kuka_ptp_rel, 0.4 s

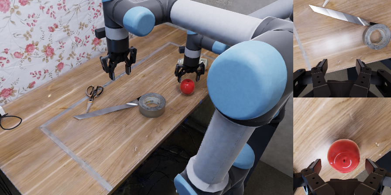R joints -183 -92 134 -132 -90 40, 384 -132 83, 0 0 -100, -68 -74 0, 85. L joints -195 -95 101 -95 -90 1, 469 262 303, 0 0 -100, -28 -96 0, 56. Camera -64 775 824, 47 -59 -66, -78 -63 1

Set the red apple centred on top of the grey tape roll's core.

R: PTP_REL {A1 -0.12, A2 4.10, A3 2.09, A4 -6.19, A5 0.00, A6 -0.12}
L: GRIP(56.3)
